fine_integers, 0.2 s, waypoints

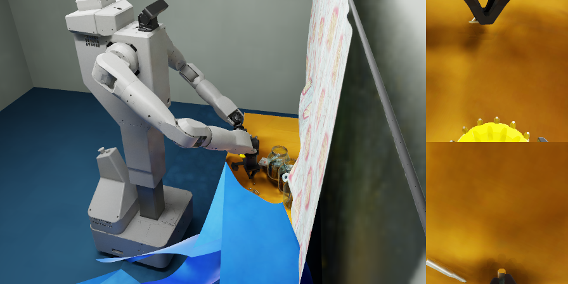R 600 28 32, 4 2 -100, -53 85 -1, 3. L 520 164 75, 39 -77 -51, -89 -45 0, 45. Base. Camera 887 -1492 1303, -26 78 -56, 95 31 0
60005,2790,3180,-8540,29788,69,305,52027,16415,7482,20062,-12289,11478,4494,0,0,0

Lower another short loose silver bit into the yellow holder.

60270,2315,4714,-6658,29875,181,0,52022,16416,7477,20062,-12297,11477,3525,0,0,2
